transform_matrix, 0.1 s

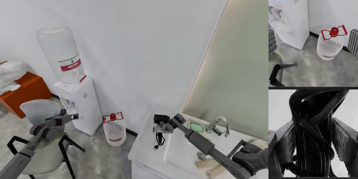R 556 -207 83, 46 -4 -89, -9 -100 0, 38. L 613 418 215, 75 -3 -66, -2 -100 1, 81. Base. Camera 56 -2 945, 74 -2 -67, -2 -100 1
right matrix: 0.884 -0.090 0.459 0.556 -0.080 -0.996 -0.041 -0.207 0.461 0.000 -0.887 0.083; gripper: 0.038
left matrix: 0.657 -0.025 0.753 0.613 -0.009 -1.000 -0.026 0.418 0.753 0.010 -0.657 0.215; gripper: 0.081
base: 0.000 0.000 0.000

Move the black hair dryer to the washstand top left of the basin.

right matrix: 0.882 -0.085 0.463 0.558 -0.075 -0.996 -0.041 -0.208 0.465 0.001 -0.885 0.077; gripper: 0.000
base: 0.000 0.000 -0.001
